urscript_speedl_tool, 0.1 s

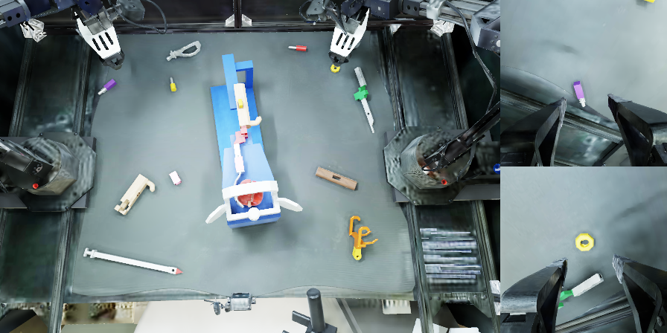R 247 754 502, -1 100 0, 45 0 89, 46. L -338 703 458, 0 100 -1, 53 -1 -85, 43. Camera 812, 1 97 25, 100 -1 0

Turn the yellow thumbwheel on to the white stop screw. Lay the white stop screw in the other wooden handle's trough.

speedl(in_tool([-0.002, 0.004, -0.003, 0.00, 0.02, 0.01]), a=5) # right
rq_move(61) # right
speedl(in_tool([-0.110, -0.033, 0.129, 0.00, -0.03, -0.57]), a=5) # left
rq_move(69) # left
